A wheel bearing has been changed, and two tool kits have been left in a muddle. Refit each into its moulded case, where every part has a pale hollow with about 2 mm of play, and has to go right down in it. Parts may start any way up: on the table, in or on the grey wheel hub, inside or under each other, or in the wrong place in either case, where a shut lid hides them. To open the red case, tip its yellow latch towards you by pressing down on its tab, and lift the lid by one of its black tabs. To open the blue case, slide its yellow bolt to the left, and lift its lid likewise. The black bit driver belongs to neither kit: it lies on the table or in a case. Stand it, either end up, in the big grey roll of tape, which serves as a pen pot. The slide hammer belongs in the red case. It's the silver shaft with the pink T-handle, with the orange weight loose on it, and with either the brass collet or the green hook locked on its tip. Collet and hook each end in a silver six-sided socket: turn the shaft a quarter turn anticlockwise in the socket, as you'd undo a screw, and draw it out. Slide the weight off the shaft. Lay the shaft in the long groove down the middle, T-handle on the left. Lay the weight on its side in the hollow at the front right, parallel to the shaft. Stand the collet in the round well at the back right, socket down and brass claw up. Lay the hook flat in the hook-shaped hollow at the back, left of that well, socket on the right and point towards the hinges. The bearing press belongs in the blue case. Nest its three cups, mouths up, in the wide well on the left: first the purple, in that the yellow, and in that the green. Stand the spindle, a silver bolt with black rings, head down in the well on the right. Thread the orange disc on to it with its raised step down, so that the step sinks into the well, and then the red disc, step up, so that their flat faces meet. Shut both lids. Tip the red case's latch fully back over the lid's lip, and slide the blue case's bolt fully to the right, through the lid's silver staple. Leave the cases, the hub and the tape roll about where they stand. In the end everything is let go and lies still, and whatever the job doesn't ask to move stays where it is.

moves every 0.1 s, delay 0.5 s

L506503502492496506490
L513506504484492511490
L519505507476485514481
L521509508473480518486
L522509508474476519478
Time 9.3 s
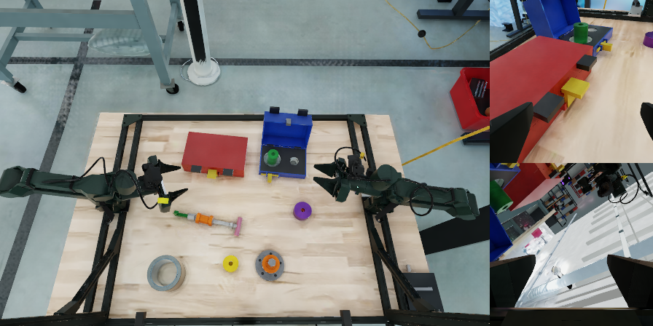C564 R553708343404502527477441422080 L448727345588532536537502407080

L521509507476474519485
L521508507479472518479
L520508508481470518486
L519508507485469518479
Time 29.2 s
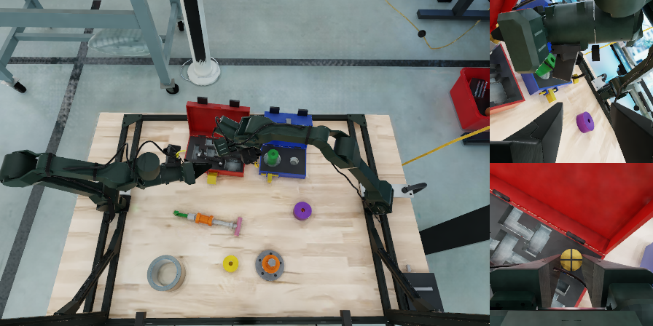C564 R491734387478587545591502541022 L472706348591525533539421452035

R499509500
R499513500
R500515500
R500514499
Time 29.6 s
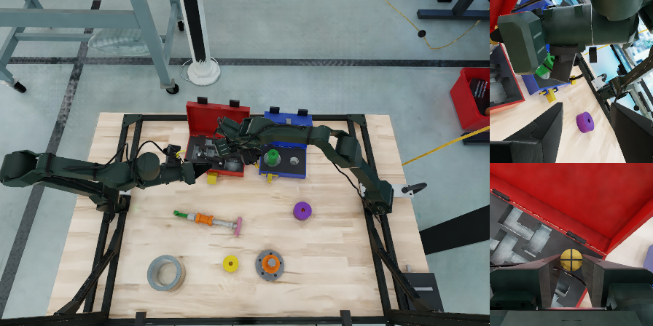C564 R491736387477586545591503541022 L472706348591525533539421452035

R499508500
R500503500
hold
hold
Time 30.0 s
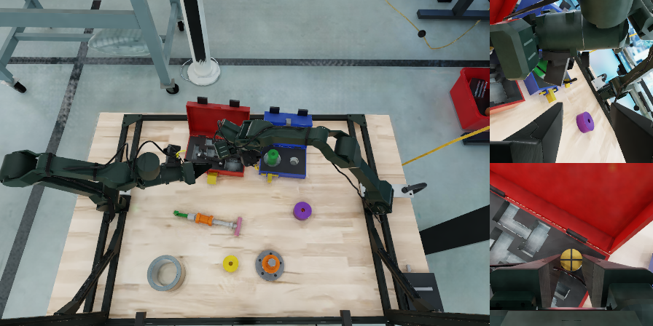C564 R491741387477586545591503541022 L472706348591525533539421452035

hold
hold
hold
hold
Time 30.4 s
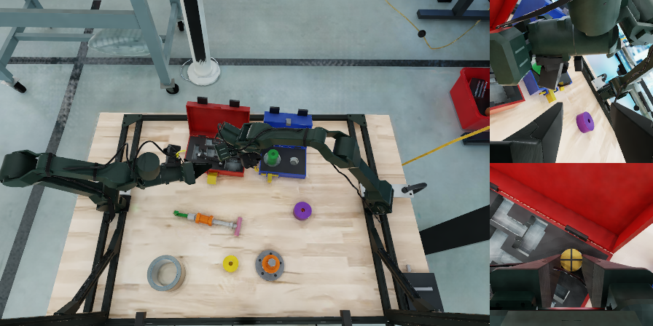C564 R491742387477586545591503541022 L472706348591525533539421452035

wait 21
R500501500500500499514 L497506507509503510500
R500499500500500500512 L495511513519507520500
R500499500500500500511 L492517518526513530500
L491521520528517535500
R501489500 L489524523526522536500
R501478499 L489526524523526536500
R508473494497504504500 L488527525518531533500
R515474490495509507500 L488527525514534531500
R529484482490518512500 L486529528508539525495
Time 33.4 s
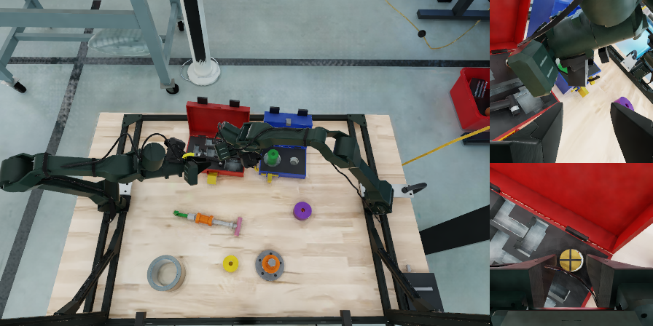C564 R490741387477586545591503541033 L468714356581552529552464422035

R539491474486524517500 L486530528504543521495
R534497478488520514500 L488526524500536512500
R522498485492514510500 L491519519498529505500
R510499494497506504500 L495511510497514501500
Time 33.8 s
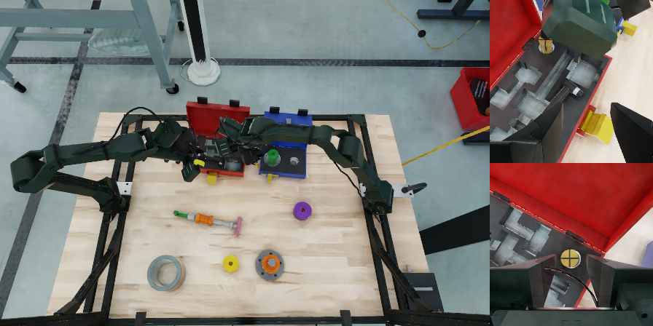C564 R495731384475587543594511533033 L462724366561579512519501402035

R503500498 L499503503499505500500
hold
hold
R500502499
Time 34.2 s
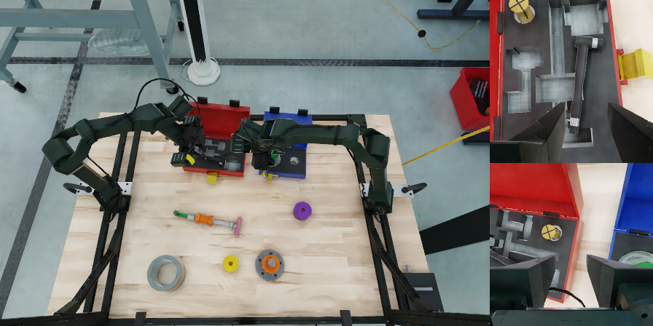C564 R505728378471587539596529507033 L458733375548587488476500403031

R500502499
hold
hold
hold
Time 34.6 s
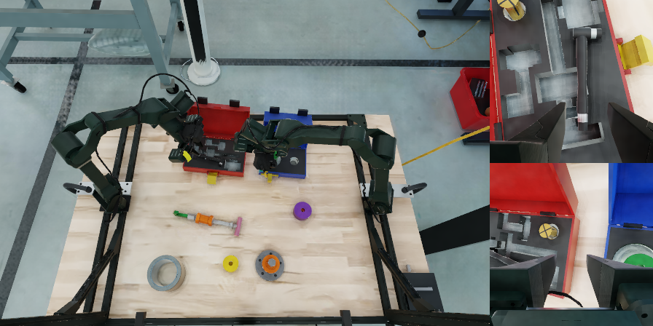C564 R506728377470587539595531504033 L458734375548586485471499404031

L502507500
L503514499
L504519498499500499500
L504520498
L504518498
L504515498500500499500
L502509498500500499469
L501504499500500499469
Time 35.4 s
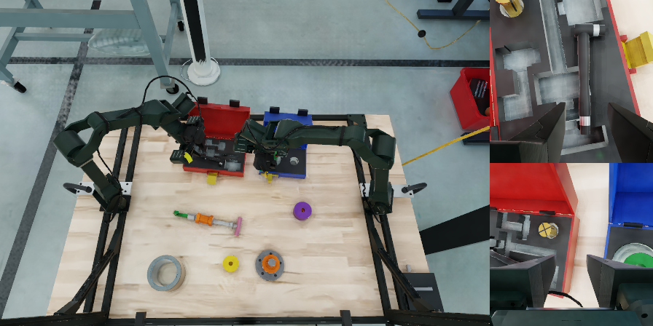C564 R506728377470587539595530505033 L459738375548586485471500404031

L500500499499500500482
L500500499499500500490
L500500499500500500490
L500500499500500500490
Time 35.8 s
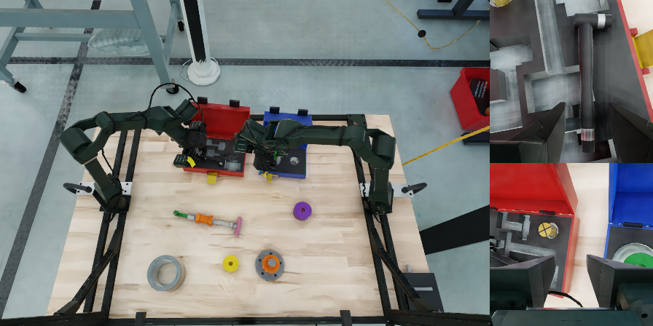C564 R506728377470587538595530505033 L460744375549586485471500404018

hold
hold
hold
L500492499
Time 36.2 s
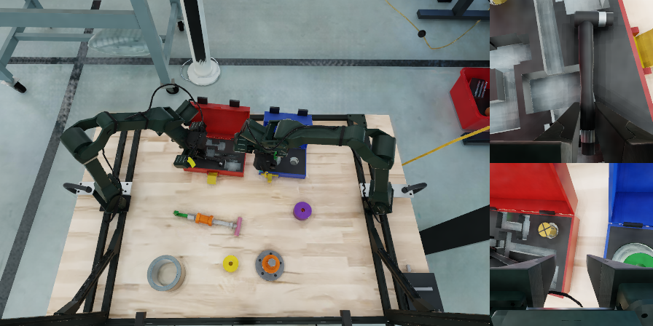C564 R506728377470587538595530505033 L460744375550586485471500404011

L500484500
L497481487505511503490
L492482472509523507490
L489483458513535511490
L486483452516541512490
L486483450518544511490
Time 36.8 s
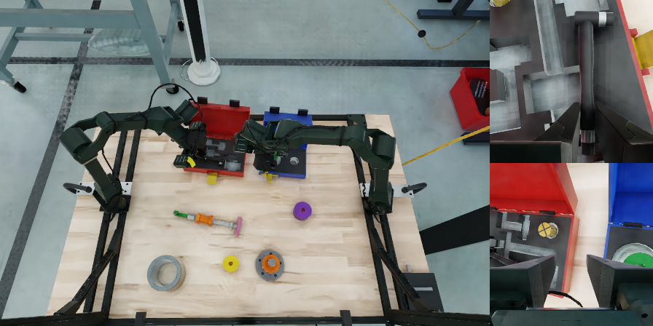C564 R506728377470587538595530505033 L460741374549586484470500405011

L485483450517545511490
L486483451517545510490
L486483452517545509490
L487484452517546508490
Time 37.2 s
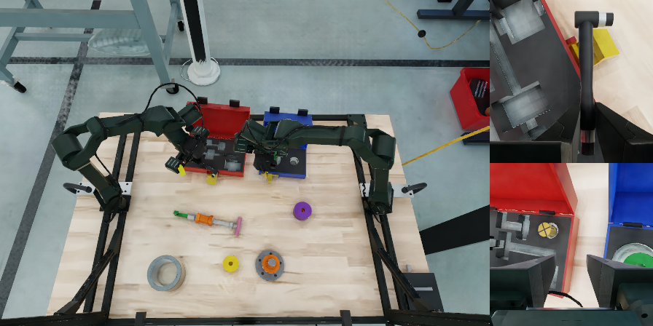C564 R506728377470587538595530505033 L456734357527595482428507431011

L487483452517546508490
L489483451519546504490
L490483450519546500490
L493484448518544495490
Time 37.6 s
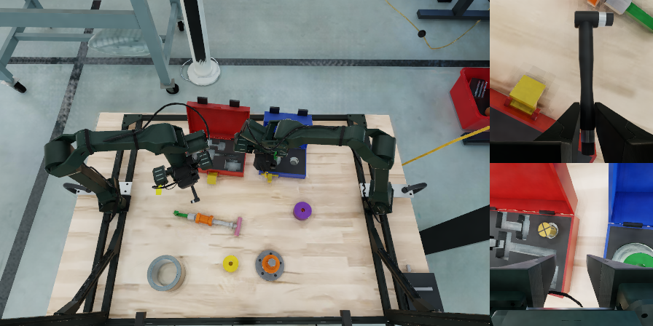C564 R506728377470587538595530505033 L450727338505600495401505489011

L495484447517542491490
L497485447515539485490
L499486445512537480490
L499487445510534477490
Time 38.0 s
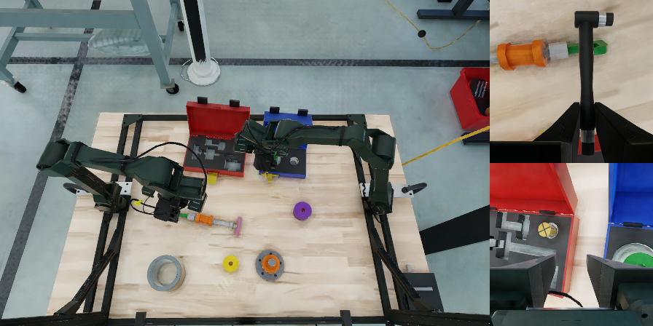C564 R506728377470587538595530505033 L446720317505598518415495552011

L499486443508533476490
L500486445505530476490
L500486447503528476490
L499495463502519484490
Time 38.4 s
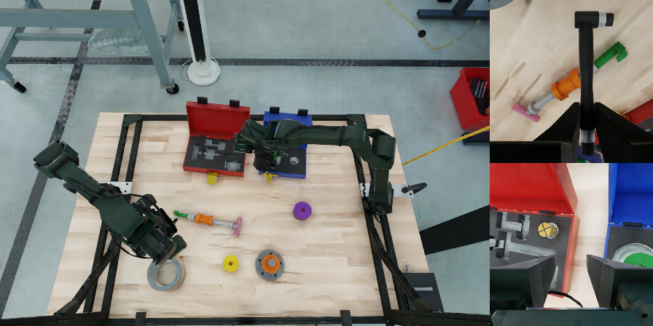C564 R506728377470587538595530505033 L446715295538589526453495588011

L499502478501511490490
L500504491500504496490
L500502497
hold
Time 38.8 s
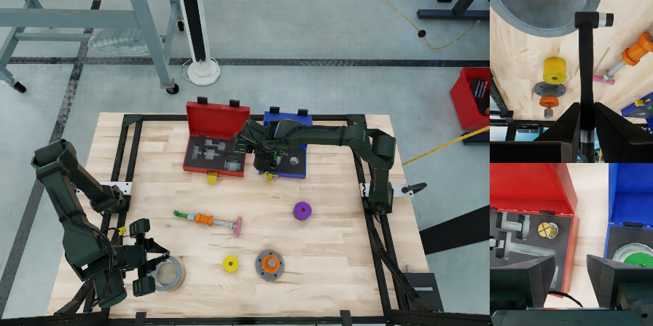C564 R506728377470587538595530505033 L446710276569572511487498599011

hold
hold
L500512501
L501524500
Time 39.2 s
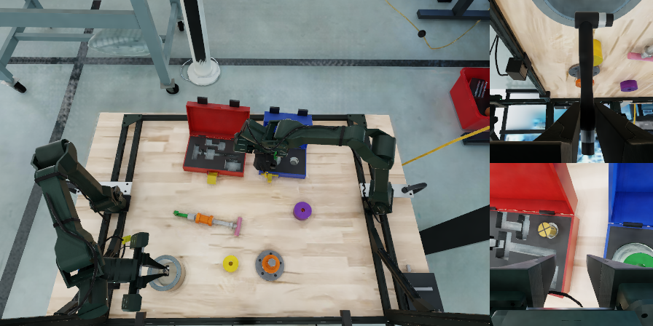C564 R506728377470587538595530505033 L446711270576565504498497600011

L501534500499500501490
L501537500
L501536500
L501531500
L500523500
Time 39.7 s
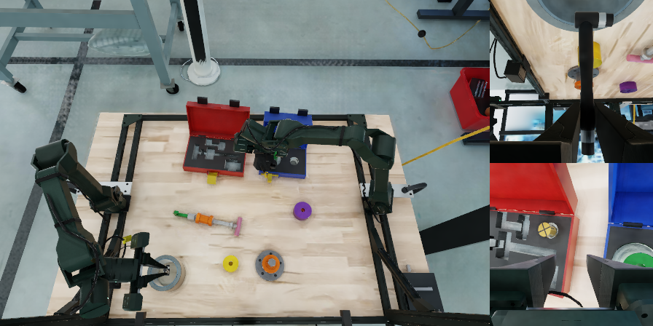C564 R506728377470587538595530505033 L446717270576565504497498600011

L500516499
L500508500
L500503500
hold
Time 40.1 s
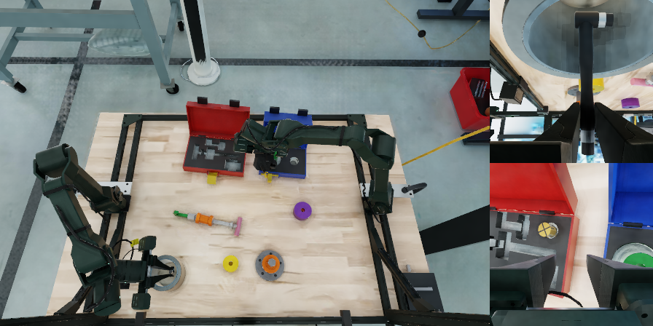C564 R506728377470587538595530505033 L446730271575566503497498600011

hold
hold
R503498497496509510500 L500500500500500501526
R506497494493519519500 L499500500500500501526
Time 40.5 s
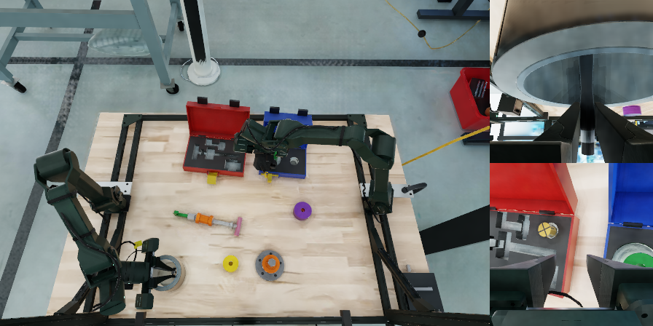C564 R506728377470587538595530505033 L446733271575566503497498600011

R509495491488528528500 L500499500500500500520
R510494489485531533500
R511494488482530535500 L497488500
R511493489480529535500 L495476502
R512493489477527535500 L501470503494495502500
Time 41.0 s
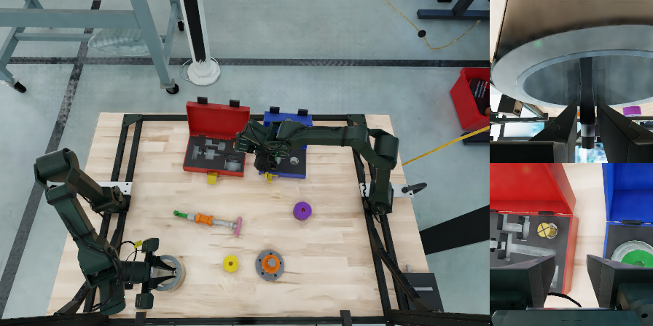C564 R507728376465585539591541492033 L446733271575566503497498600032

R511493488476526536500 L508470504488490504500
R512493488474524536500 L524479504474480508500
R512493488473522535500 L536489505465473511500
R512493489471520535500 L542494505460469511500
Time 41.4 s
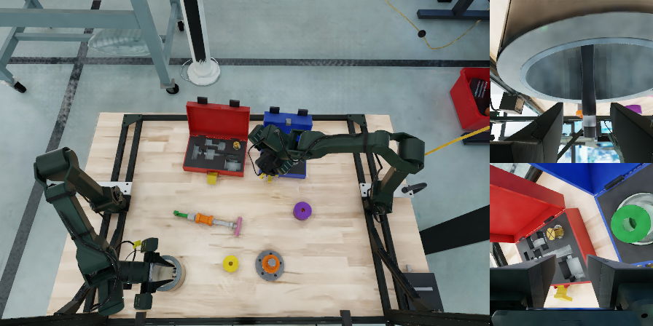C564 R512725371446574541551567447033 L445729271575566503498498600035

R512492489470518536500 L543493504460469510500
R512493488469515535500 L544495505460469509500
R512493489468513535500 L545495505459469508500
R510494491473508528500 L546497505459470508505
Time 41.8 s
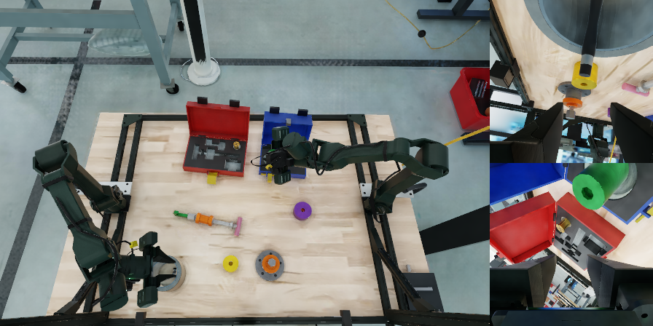C564 R516722367429557541494554416033 L454721273568574500471527592035

R508496493480505521500 L546499505458471507505
R504497496490502510500 L547503504458472507500
R501499498497501503500 L548505504458472508500
L549508505457473509500
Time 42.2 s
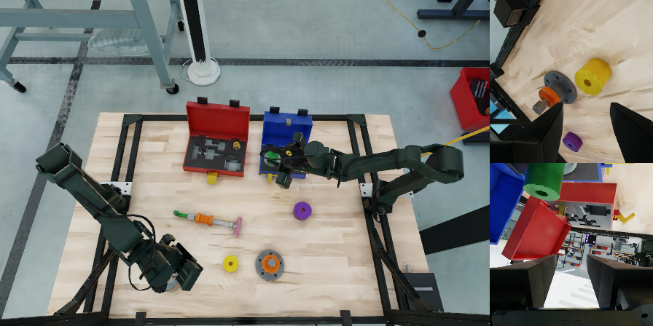C564 R521720362416536541457503410033 L471719275561578486434560544035

L549510506457475509500
L550511505457477510500
L550510505458479511500
L538508504468484508500
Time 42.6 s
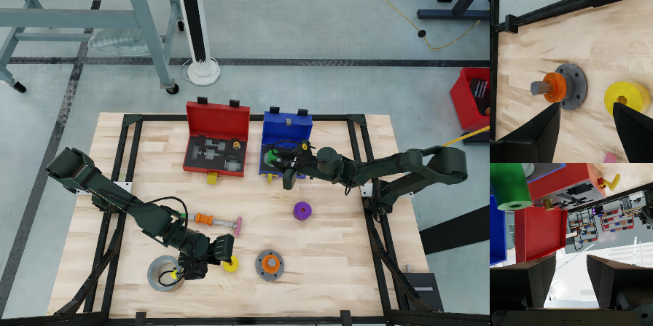C564 R523718360412528539454478414033 L492721278564569467424556468039

L527505502477490506500
L513502500489496502500
L504500500496499500500
hold
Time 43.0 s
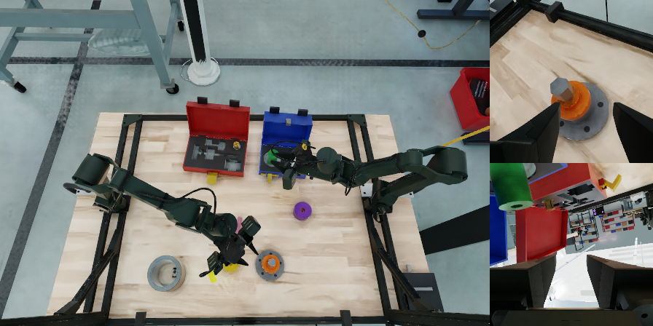C564 R523718360412528539454478414033 L512726280569555453438513423039

hold
hold
hold
L503505498500501500500
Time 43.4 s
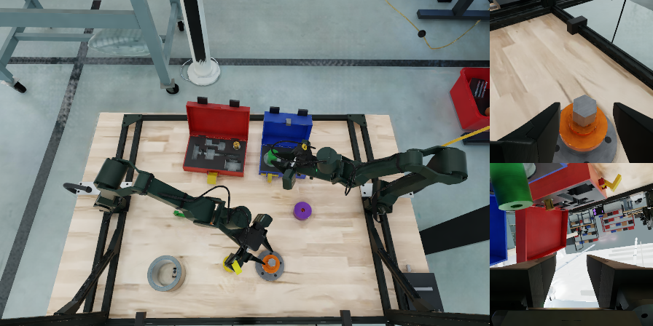C564 R523718360412528539454478414033 L517727280571550450443500418039

L507511497501502500500
L508515494
L508516494500502500500
L507514494
L507512496500502500500
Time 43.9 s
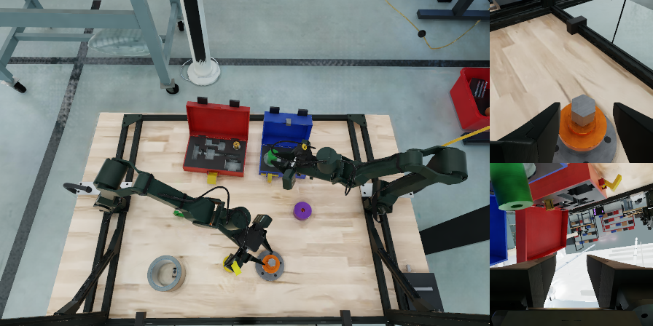C564 R523718360413528539454478414033 L517728280571550450443500418039

L504507497500502500461
L502503499500501500461
L500500500500500500474
L501500500500500500479
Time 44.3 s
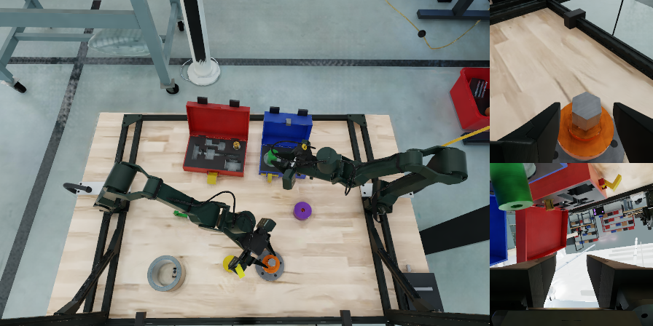C564 R523718360413528539454478414033 L520735278569550449440500420039

L500500500500500500479
L500500500500500500479
R503496495493501507500 L500492500
R506492489485502515500 L500483500
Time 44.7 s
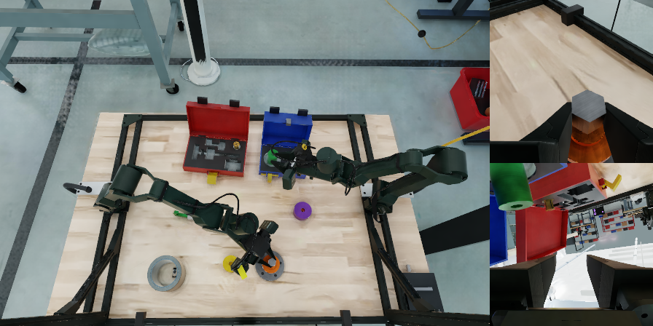C564 R523718360413528539454478414033 L521736278569550448439500420022

R510488483476503522500 L500472500
R512485480471502526500 L500466500
R512485480470501527500 L499463500
R512485480470499526500 L499463500
R509488485477499520500 L499471514506503492490
R507492490483499514500 L499479528512506483490
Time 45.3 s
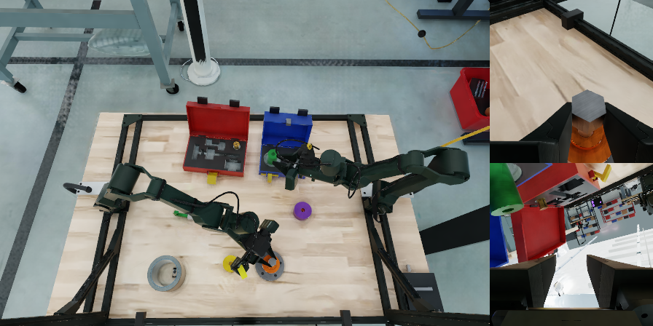C564 R525715356409518538459450424033 L521729278569550448439500420022

R503496496492499506500 L498490547521509472490
R501499498 L496496556528511465490
L496499561533510463490
L496499561534508463490
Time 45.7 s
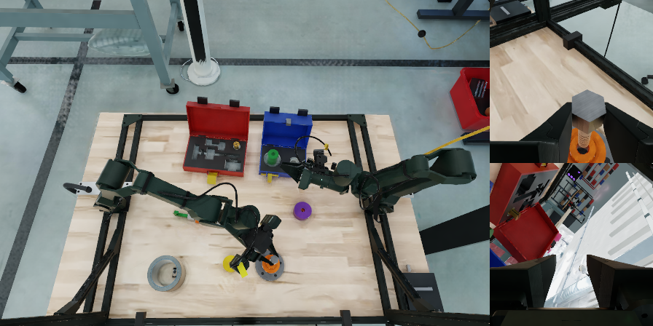C564 R529709349406502535479416449033 L521716281571548448437508422022

L496498558536506465490
L496498557538505465490
L497498557540502467490
L496499556541501468490
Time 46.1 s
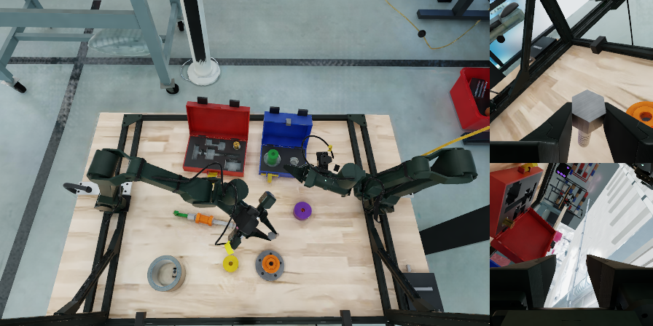C564 R529708348406501535482413453033 L520714301581534452441556442022

L496498555541499470490
L496498552540498472490
L497500539531497479490
L498500527522498486490
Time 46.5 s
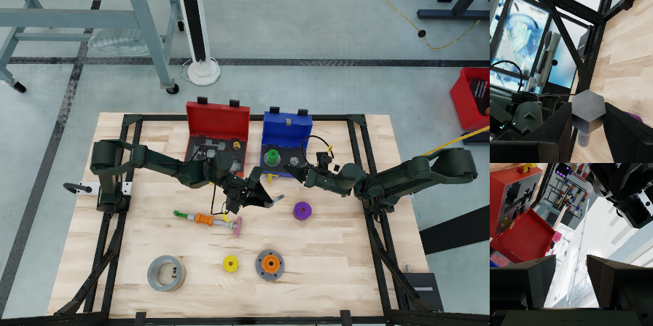C564 R529708348406501535482413453033 L518712324589516458477596487022

L500499511510499494490
L500500503503500498490
hold
hold
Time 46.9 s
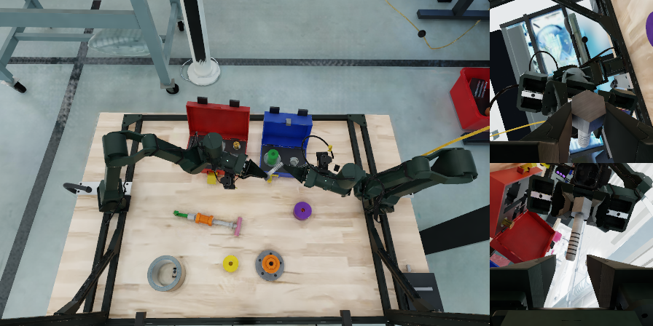C564 R529708348406501535482413453033 L517712346594502465514590542022

hold
hold
R493500503
R487499507500500501500
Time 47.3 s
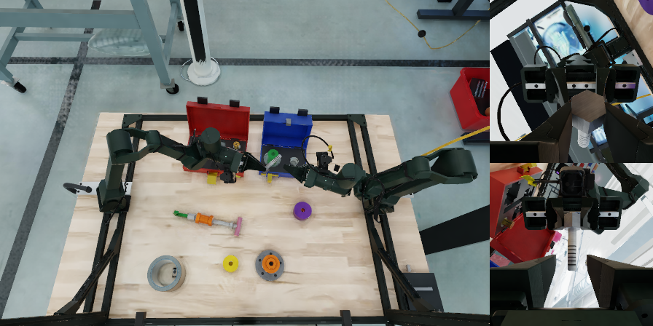C564 R529708348406501535482413453033 L516711347594500465517587547022

R483498508
R482499508
R483499507
R485500506
R491500503500500501466
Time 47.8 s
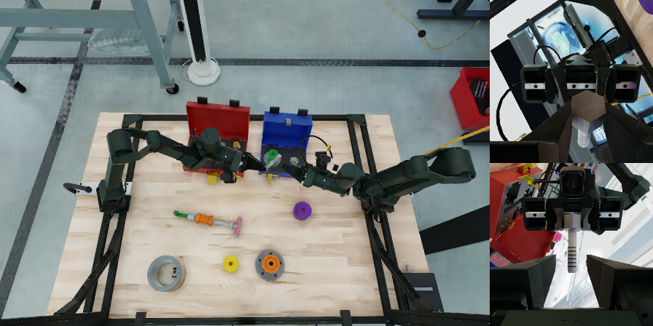C564 R527708349406501535482413453033 L516712347594500465517587547022

R496500501499500501466
R500501500499500500479
R500500500500500500489
R500500500500500500489
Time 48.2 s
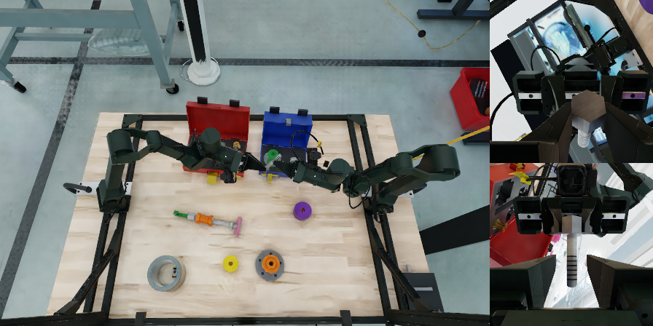C564 R520708352406500535483413453033 L516712347594500465517587547022

R500501500500500499489
L500500500500500500517
L500499500500500500517
L500500500500500500515
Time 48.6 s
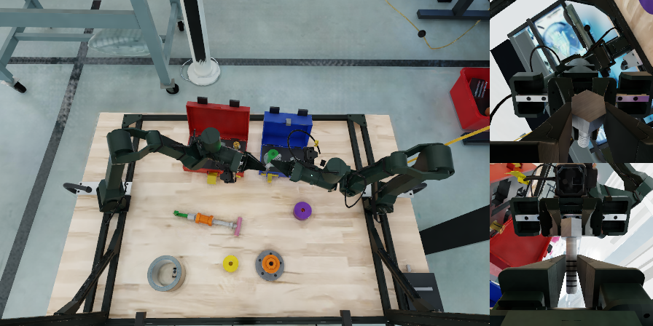C564 R519708352406500535483413453011 L516712347594500465517587547022

hold
R509502499501501498490 L489500504
R518506499503503495490 L478501508
R526518511511508482490 L476502510
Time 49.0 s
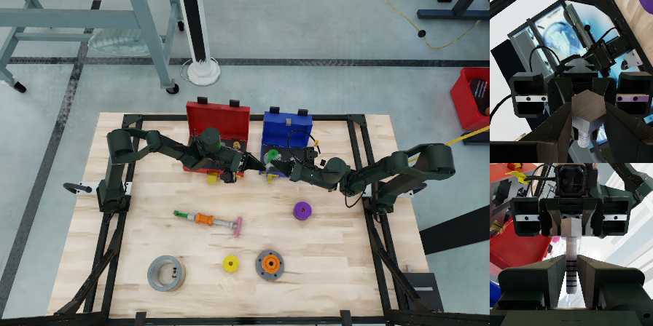C564 R519708352406500535483413453011 L516711347594500465517587547036

R528527523519513471490 L480501508
R529533531522513463490 L489501504
R530534531522511461490 L496500501
R530532531520509459490
